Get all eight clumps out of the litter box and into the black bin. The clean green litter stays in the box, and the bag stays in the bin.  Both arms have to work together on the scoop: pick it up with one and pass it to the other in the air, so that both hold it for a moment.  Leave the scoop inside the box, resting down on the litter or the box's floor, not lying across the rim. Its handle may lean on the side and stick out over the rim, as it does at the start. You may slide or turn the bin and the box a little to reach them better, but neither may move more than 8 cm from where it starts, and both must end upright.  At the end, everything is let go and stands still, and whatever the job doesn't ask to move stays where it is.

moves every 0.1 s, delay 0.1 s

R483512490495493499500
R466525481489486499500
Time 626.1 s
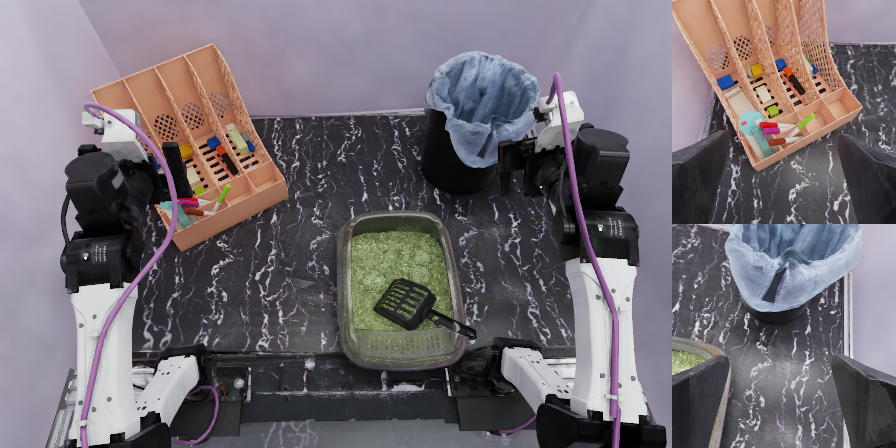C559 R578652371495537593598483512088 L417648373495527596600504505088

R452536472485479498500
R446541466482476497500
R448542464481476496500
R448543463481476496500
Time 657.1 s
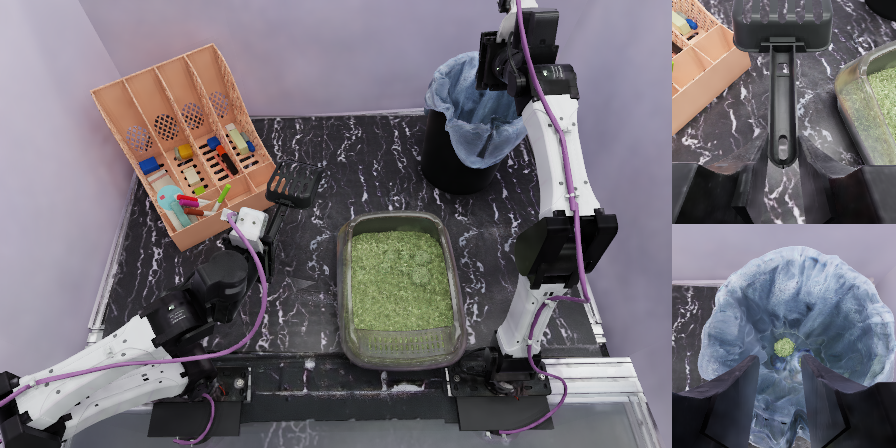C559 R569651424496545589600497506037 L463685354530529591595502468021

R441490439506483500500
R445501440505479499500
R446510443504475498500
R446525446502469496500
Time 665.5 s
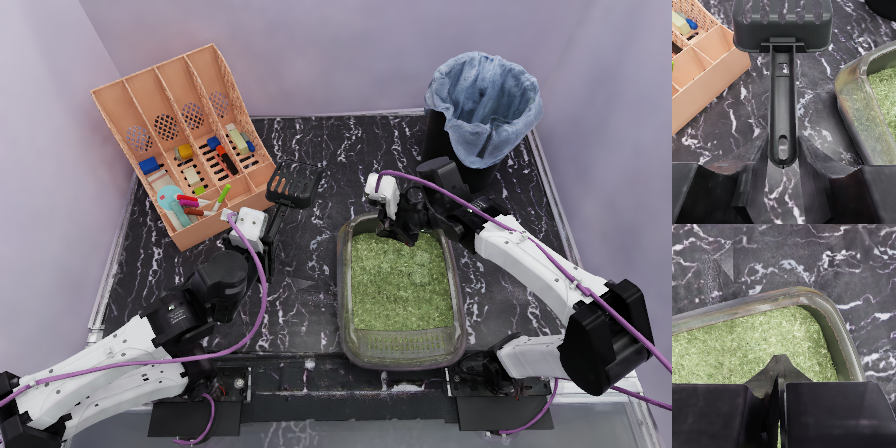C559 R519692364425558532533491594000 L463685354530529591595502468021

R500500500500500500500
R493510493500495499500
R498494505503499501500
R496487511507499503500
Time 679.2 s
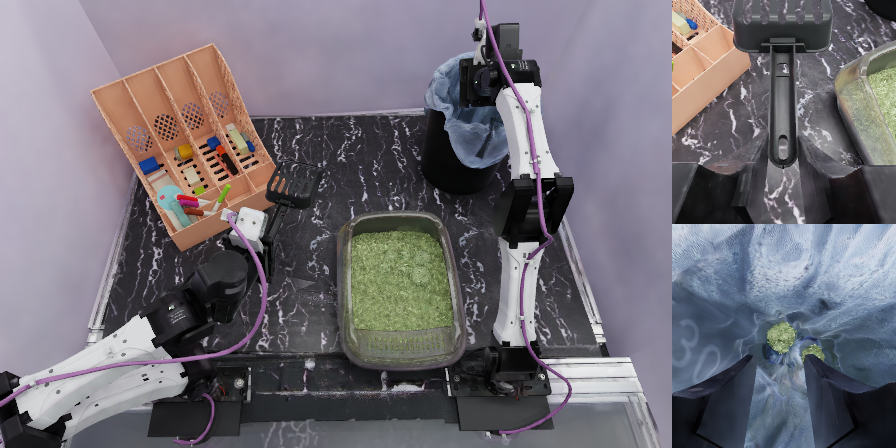C559 R575685443500569572600498502042 L463685354530529591595502468021

R512478501506502500500
R508478501506502500500
R503481501505501500500
R498483501505500500500
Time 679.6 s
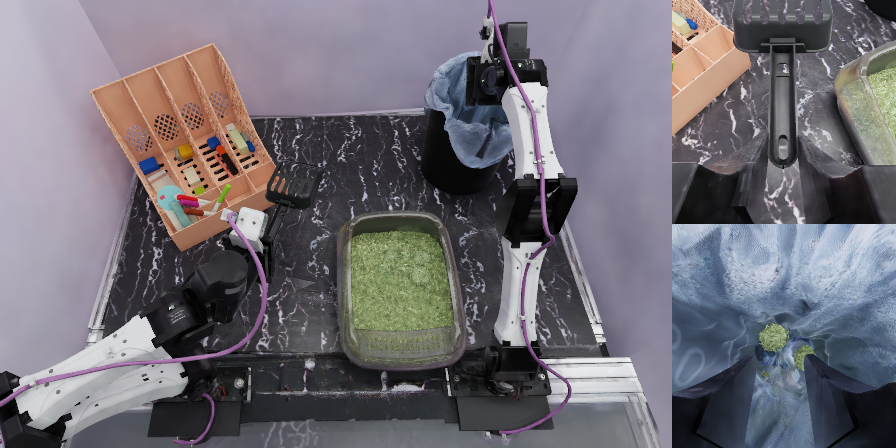C559 R579684443502569573600498499042 L463685354530529591595502468021

R497484501505500500500
R497488500503500500500
R498492500
hold
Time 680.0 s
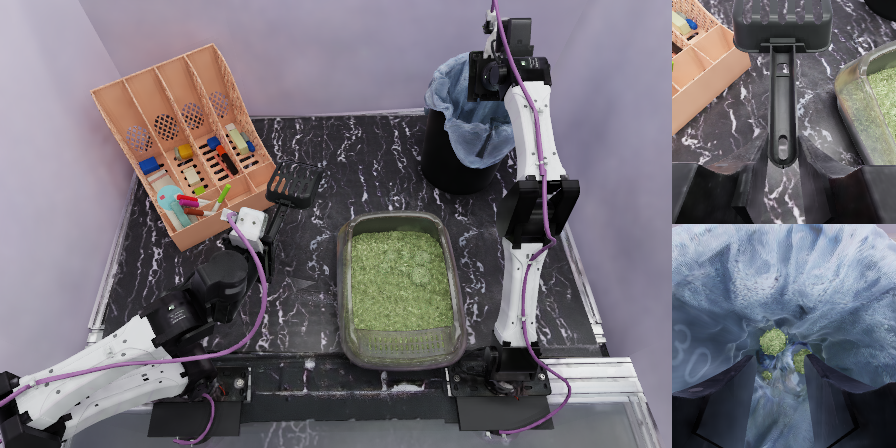C559 R579679444502566575600498499042 L463685354530529591595502468021

R499503500
R500505499
R500505499
R500505499
R500505499
R500504499
R500504499
R500504499
R500504499
R499480494505500500500
R497456488512500500500
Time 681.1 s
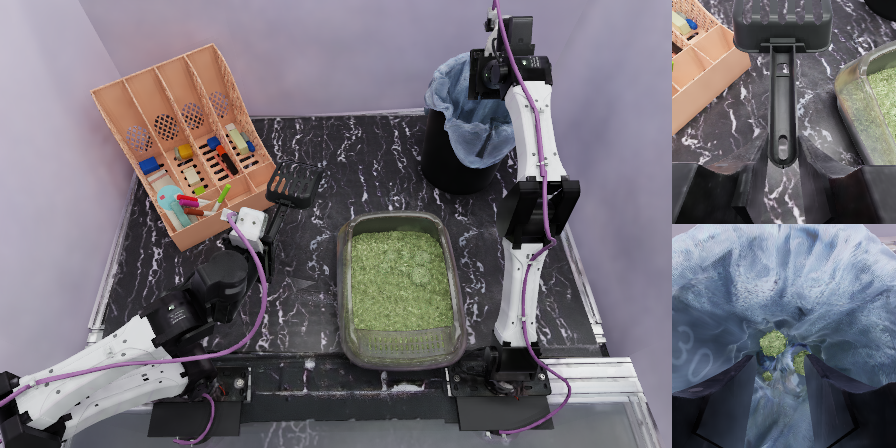C559 R579678444503565576600498498042 L463685354530529591595502468021

R495434482518499500500
R493412481525499500500
R482413475525497500500
R472430468521494500500
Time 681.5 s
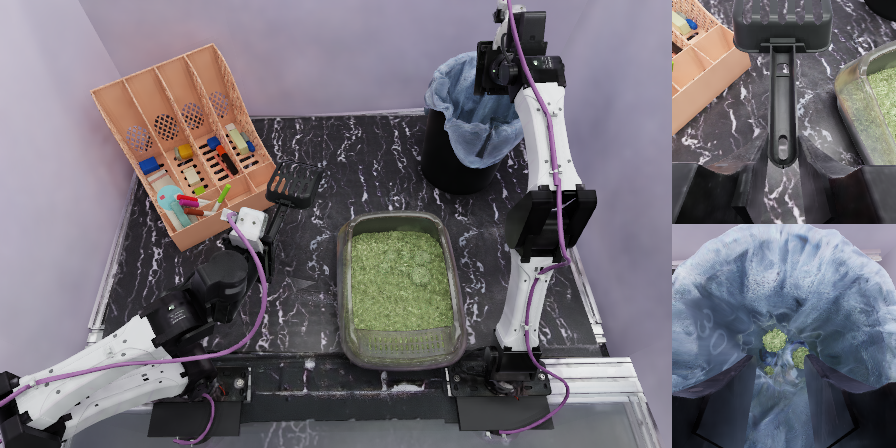C559 R578659436503552585600498498042 L463685354530529591595502468021

R457459456513491501500
R447477448509488501500
R445490445505490502500
R446494445503494503500
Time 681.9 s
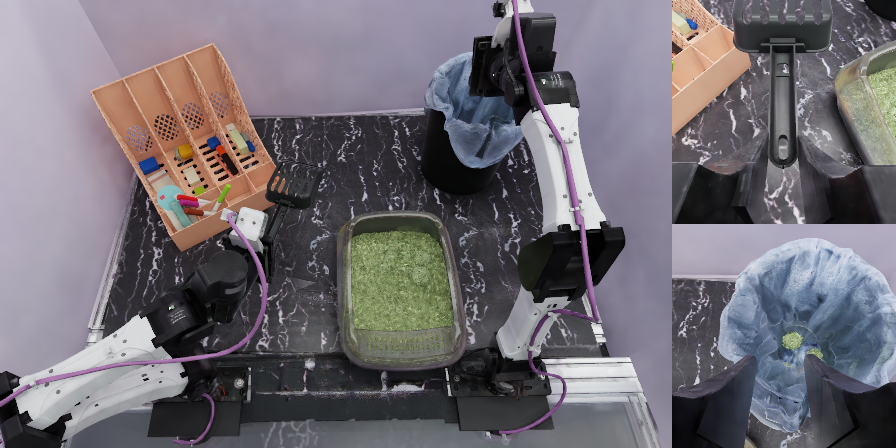C559 R567649420495545589600498506042 L463685354530529591595502468021

R452503450499502506500
R457515453494508508500
R463532457488516510500
R469546458482522511500
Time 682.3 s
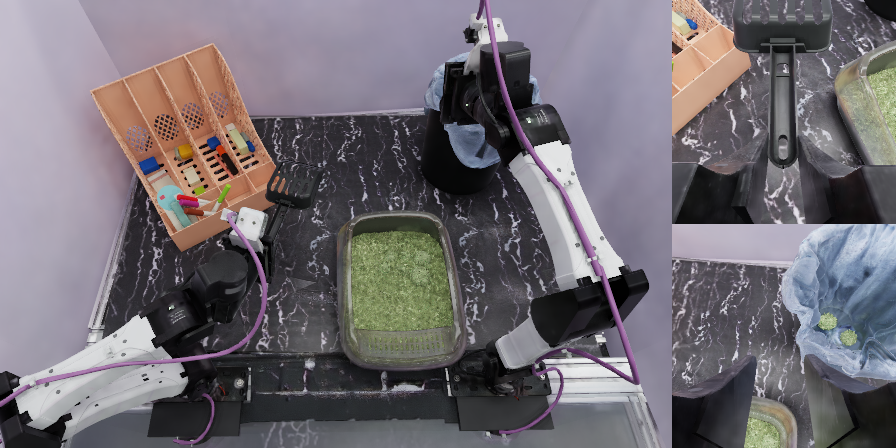C559 R548648401490544589599505509042 L463685354530529591595502468021

R473558458477529512500
R477564458474534513500
R480567457472538514500
R481573458470540513500
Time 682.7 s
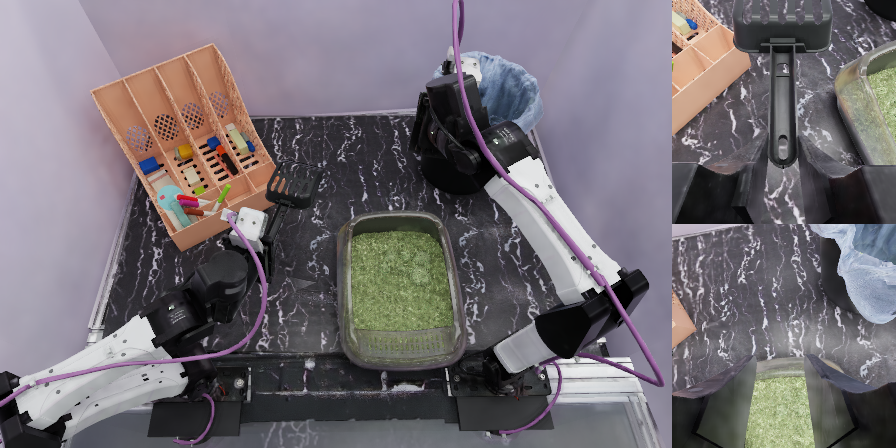C559 R536660387501560580597520484042 L463685354530529591595502468021

R480576457469540512500
R479571455470540512500
R479565454471540513500
R478562454472540513500
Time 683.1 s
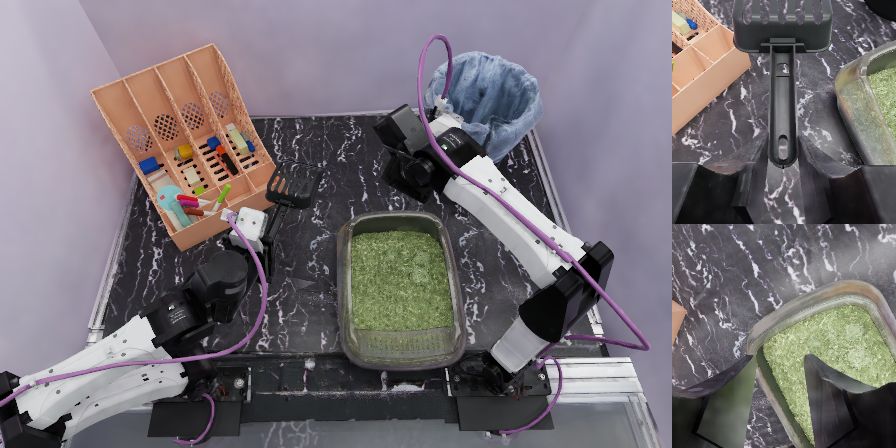C559 R527680375514581557582523448042 L463685354530529591595502468021

R479566457474535512500
R481571458475531510500
R487580465479523506500
R490581475483517504500
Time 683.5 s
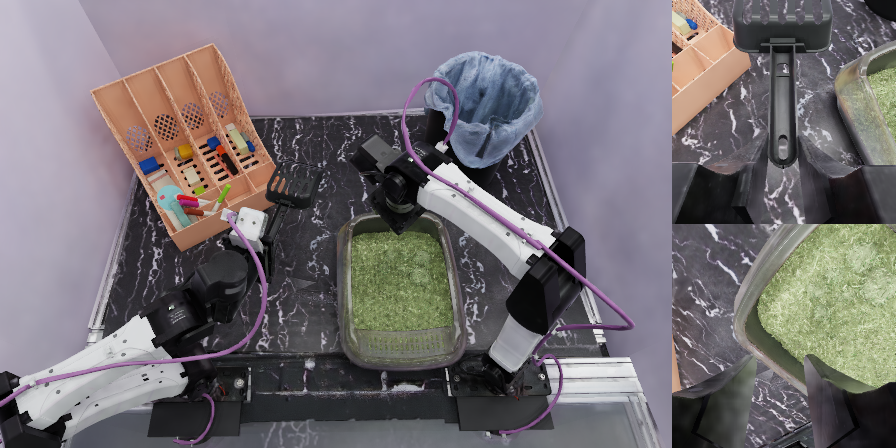C559 R522694366516591538562521424042 L463685354530529591595502468021

R492575486489510502500
R492568493494505501500
R492553497496502501500
R493543498
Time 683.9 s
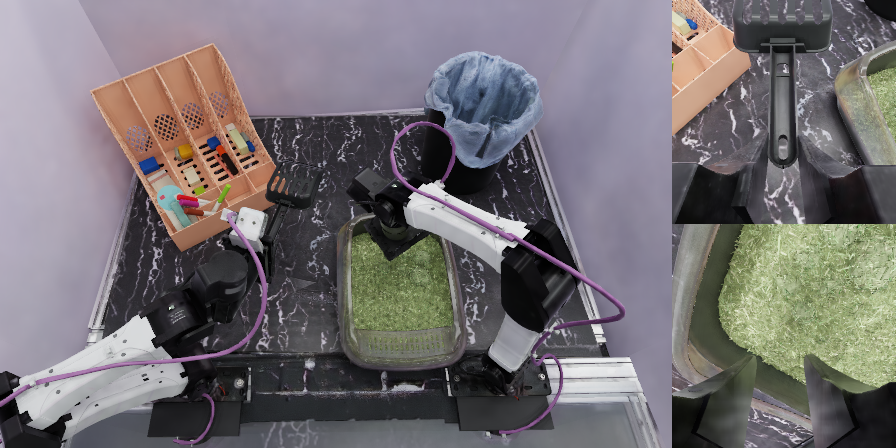C559 R521715362517595528552516416042 L463685354530529591595502468021

R495529497497500499500
R498522495496499498500
R501517493495499497500
R503517491495499496500
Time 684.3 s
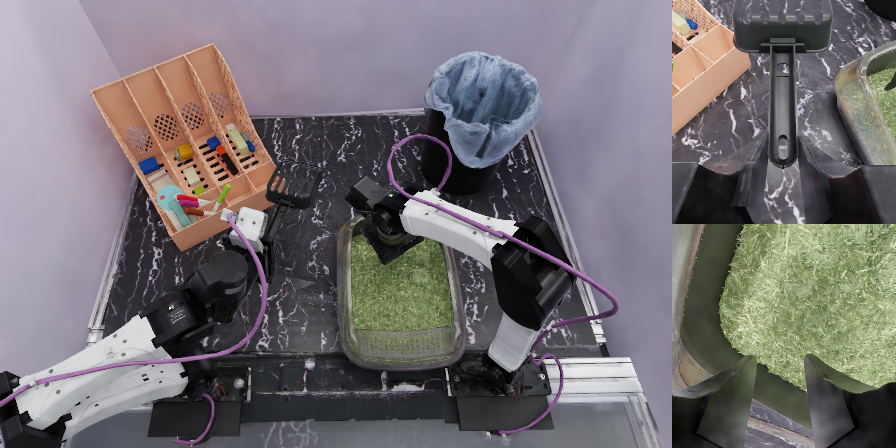C559 R519718364514594530551520416042 L463685354530529591595502468021

R504517489494499495500
R505517488493499494500
R505515489494499495500
R505510491495499496500
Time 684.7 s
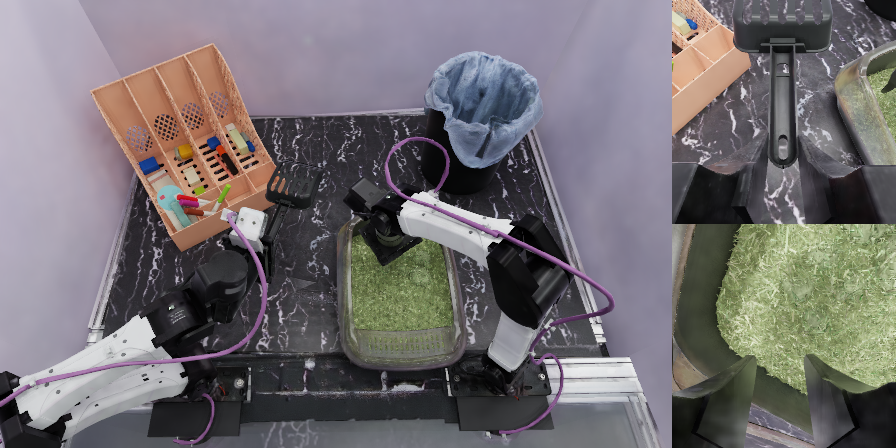C559 R518722363515595528552517416042 L463685354530529591595502468021

R505504493497500497500
R504500496
R502499498
hold
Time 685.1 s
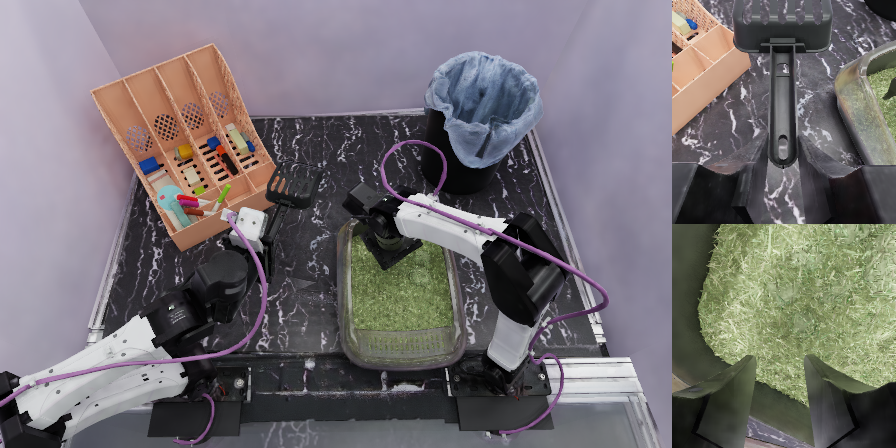C559 R519723361517595526552513416042 L463685354530529591595502468021

hold
R499499502
R499499502
R499499502
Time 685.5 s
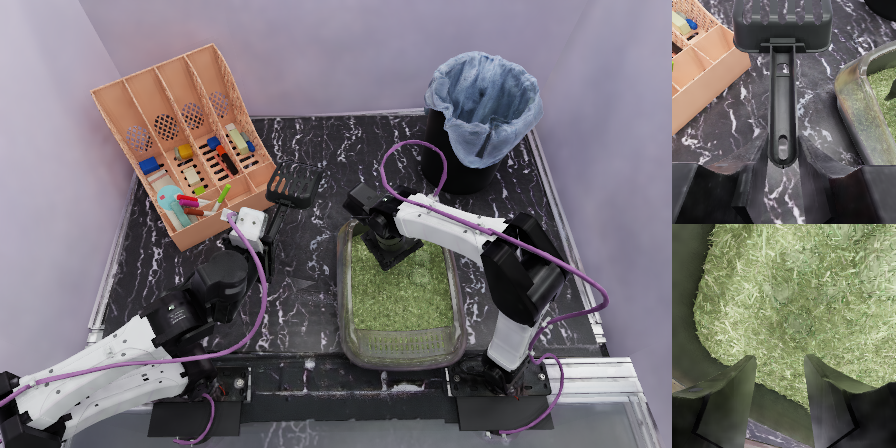C559 R520723361518595525552512416042 L463685354530529591595502468021

R499499502
R499498502
R499499502
R499499502
R503511501498500498500
R507523499495500495500
R508532498492500493500
R509535497492500492500
R508527497493500494500
R506519498496500496500
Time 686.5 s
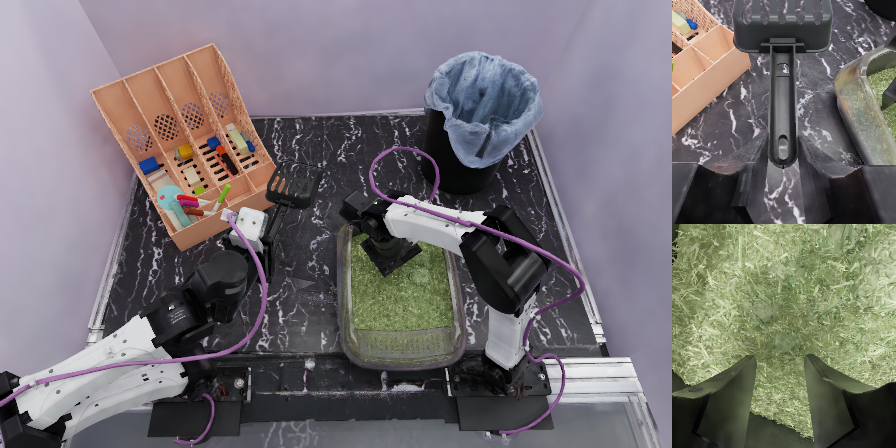C559 R521733359526595517552500415042 L463685354530529591595502468021

R504510499498500498500
R503505500
R503503501
R504503501
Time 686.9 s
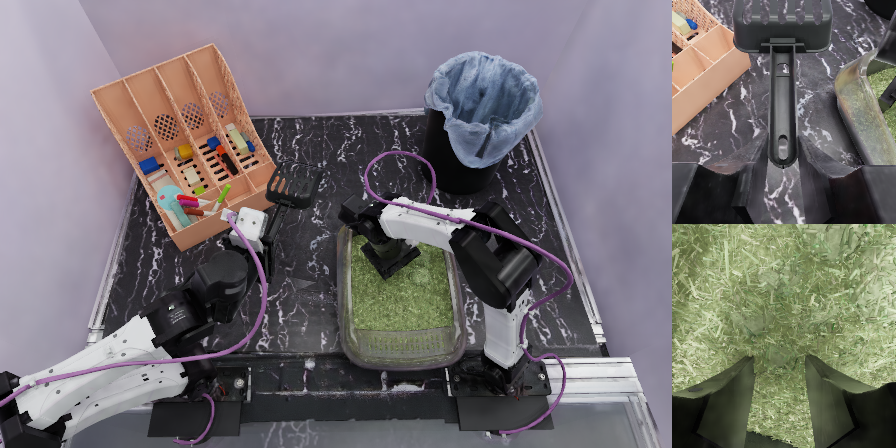C559 R522735359527595515552499415043 L463685354530529591595502468021

R504503501
R503503501
R503503500
R503503500
R503502499
R503502499
